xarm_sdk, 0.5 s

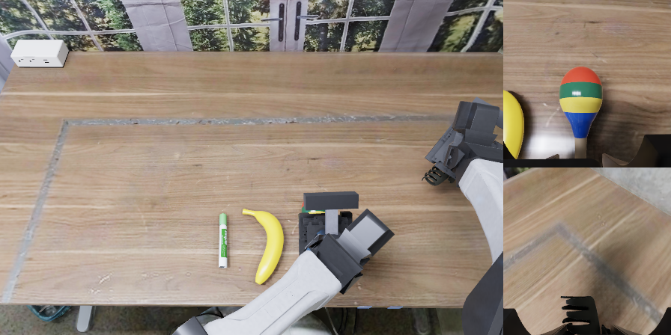R 538 -454 76, 50 -53 -69, -72 -69 1, 48. L 378 -150 31, 63 -2 -77, -1 -100 2, 50. Camera 151 -4 765, 50 -1 -87, -4 -100 -1
right.set_servo_cartesian([537.7, -453.6, 75.6, 179.3, -46.7, -45.7])
right.set_gripper_position(550)
left.set_servo_cartesian([378.1, -150.2, 31.1, 178.8, -39.4, 0.4])
left.set_gripper_position(576)

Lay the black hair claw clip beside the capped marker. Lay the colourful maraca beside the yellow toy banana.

right.set_servo_cartesian([570.3, -302.1, 90.8, 180.1, -46.4, -35.2])
right.set_gripper_position(69)
left.set_servo_cartesian([429.4, -40.6, 113.1, 179.7, -41.0, 0.7])
